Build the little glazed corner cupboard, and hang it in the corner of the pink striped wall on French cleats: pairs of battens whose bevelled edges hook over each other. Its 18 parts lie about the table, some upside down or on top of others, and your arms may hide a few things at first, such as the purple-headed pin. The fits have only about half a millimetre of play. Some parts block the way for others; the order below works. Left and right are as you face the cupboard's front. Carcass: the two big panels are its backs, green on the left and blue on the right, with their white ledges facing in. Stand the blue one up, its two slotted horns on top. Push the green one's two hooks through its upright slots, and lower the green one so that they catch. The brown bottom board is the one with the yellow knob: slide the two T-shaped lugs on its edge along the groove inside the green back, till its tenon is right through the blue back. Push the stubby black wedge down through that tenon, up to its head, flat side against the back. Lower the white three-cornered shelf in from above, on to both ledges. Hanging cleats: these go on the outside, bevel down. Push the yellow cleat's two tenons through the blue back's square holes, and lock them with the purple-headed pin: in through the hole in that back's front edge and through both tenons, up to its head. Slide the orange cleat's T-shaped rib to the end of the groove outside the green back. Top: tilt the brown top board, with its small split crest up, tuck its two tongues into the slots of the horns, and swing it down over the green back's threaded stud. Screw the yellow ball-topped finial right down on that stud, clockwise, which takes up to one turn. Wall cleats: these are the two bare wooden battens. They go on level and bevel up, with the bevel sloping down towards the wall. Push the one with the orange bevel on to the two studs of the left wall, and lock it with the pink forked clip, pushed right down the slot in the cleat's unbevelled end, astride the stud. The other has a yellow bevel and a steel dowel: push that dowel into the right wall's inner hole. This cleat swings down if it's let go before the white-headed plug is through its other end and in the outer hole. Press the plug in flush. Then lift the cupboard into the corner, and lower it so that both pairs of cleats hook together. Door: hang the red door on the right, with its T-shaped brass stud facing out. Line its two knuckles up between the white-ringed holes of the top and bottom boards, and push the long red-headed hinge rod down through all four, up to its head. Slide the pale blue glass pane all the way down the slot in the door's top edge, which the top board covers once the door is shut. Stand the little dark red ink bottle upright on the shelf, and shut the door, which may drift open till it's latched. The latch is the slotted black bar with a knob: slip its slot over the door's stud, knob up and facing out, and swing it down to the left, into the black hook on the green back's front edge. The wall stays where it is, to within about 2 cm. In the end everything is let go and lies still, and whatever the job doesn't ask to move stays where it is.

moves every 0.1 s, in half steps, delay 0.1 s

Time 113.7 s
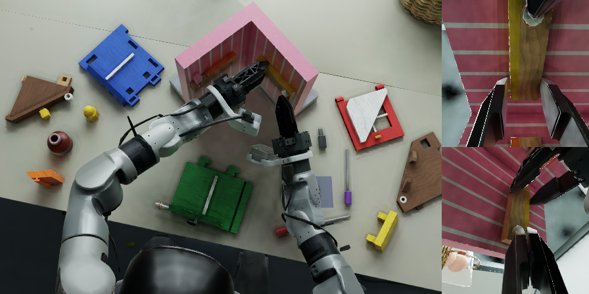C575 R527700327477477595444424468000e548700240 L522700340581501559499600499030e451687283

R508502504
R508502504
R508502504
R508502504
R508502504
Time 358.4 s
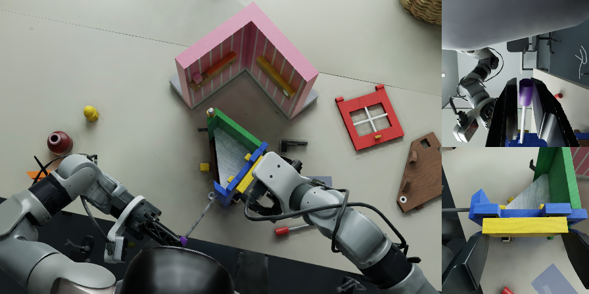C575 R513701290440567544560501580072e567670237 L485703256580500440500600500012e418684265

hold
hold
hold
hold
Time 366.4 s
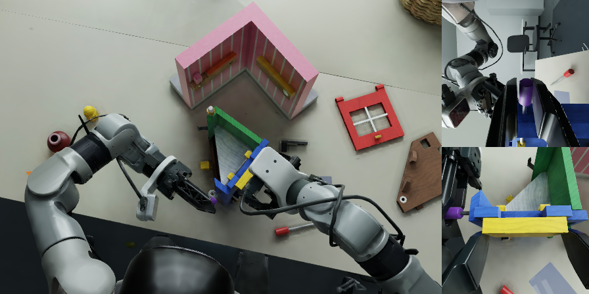C575 R513701291444570544561500579072e566670240 L497702273578500438500600500012e435681281

R499500496 L505500509
R497500497 L505500509
R497500497 L505500507
R497500497 L502500506
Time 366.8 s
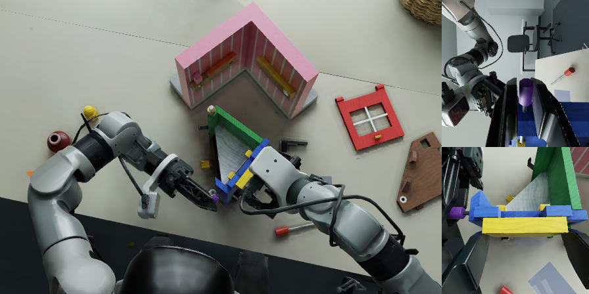C575 R513701291444570544561500579072e566670240 L498702274578500438500600500012e436681281

R499500496
R499500496
R499500496
R499500496
R499500496
R499500496
R499500496
R499500496
R499500496
R499500496
R499500496
R498500494 L502500506
R496500495 L505500509
R496500495 L506500511
R495500493 L507500513
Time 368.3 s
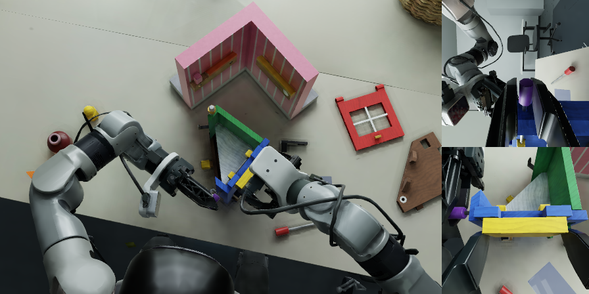C575 R513701292444570544561500579072e566670240 L498702274578500438500600500012e437681282

R495500491 L507500513
R492500490 L508500512
R490500489 L506500511
R490502489496494501490 L506498511
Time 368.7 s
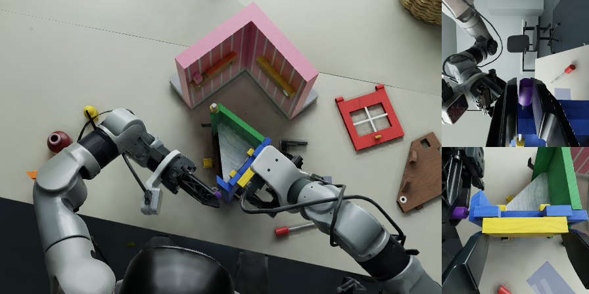C575 R514701292445570545562499578072e567670240 L499702276578500438500600500012e438681282

R490502489496494501490 L502498506
R490502489496494501490 L502498506
R490502489497496503490 L501498504
R490502489497496503490 L501498504
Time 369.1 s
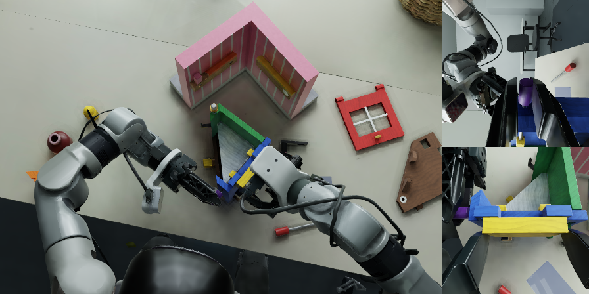C575 R514701292445570545562499578072e566670240 L499702276578500438500600500012e439681283

R490502489497494503490 L502498506
R492502490496496501490 L501498504
R492502490496496501490 L501500504
R492502490496496501490
R492502490496496501490
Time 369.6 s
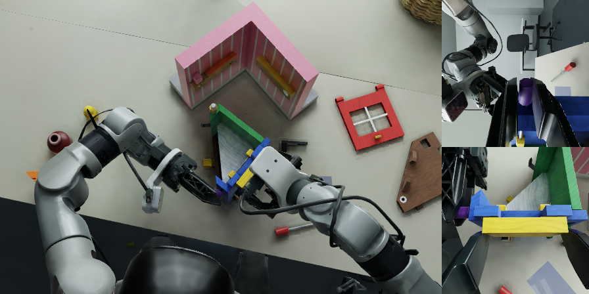C575 R513701292445570545562499578072e566670240 L499702276578500438500600500012e439681283

R493502492
R493502492
R493502492
R493500492
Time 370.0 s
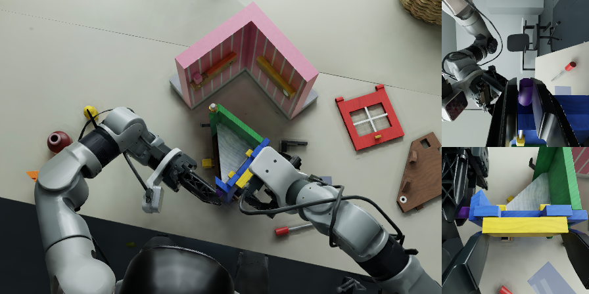C575 R513701292445570545562499578072e566670240 L499702276578500438500600500012e439681283

R495500491
R495502491
R495502491
R495502491 L503500503
R495502491 L504500505
R493502492 L505500507
R493502492 L505500507
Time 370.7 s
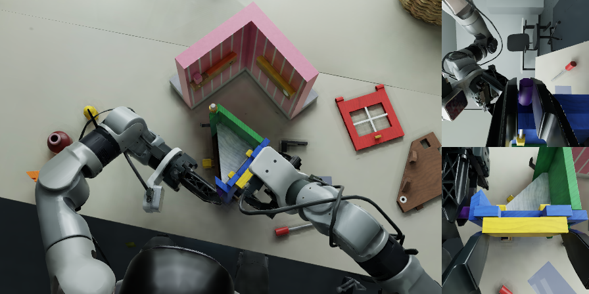C575 R513701292445570545562499578072e566670240 L500702277578500438500600500012e439681283

R492502490497496503490 L504500505
R492500490497494503490
R492500490497494503490
R492500490
